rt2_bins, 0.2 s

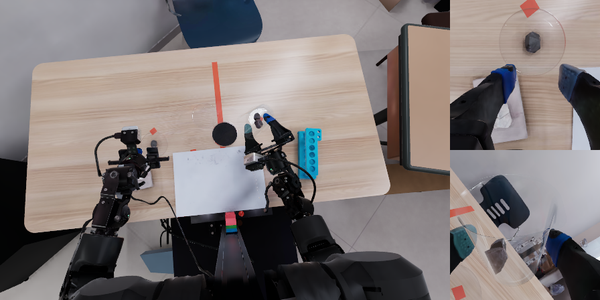R 328 -99 148, 93 33 17, 7 -61 79, 67. L 295 233 75, 51 -4 -86, -3 -100 3, 40. Camera 142 10 752, 19 -2 -98, -10 -99 0

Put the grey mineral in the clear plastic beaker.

0 128 128 128 128 128 128 86 132 128 119 132 129 130 144
